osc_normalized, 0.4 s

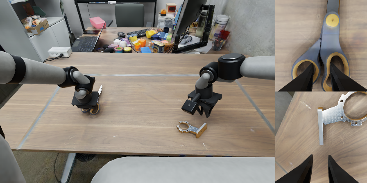R 383 -209 77, -29 -26 -92, 71 59 -39, 23. L 459 284 21, 22 2 -98, -1 -100 -2, 25. Base. Camera 62 60 535, 70 0 -72, 1 -100 0

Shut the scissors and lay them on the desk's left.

[-0.009, 0.010, -0.007, 0.012, 0.011, 0.003, 0.46, 0.024, -0.005, -0.047, 0.001, -0.011, -0.002, 1.00, 0.000, 0.000, 0.000]
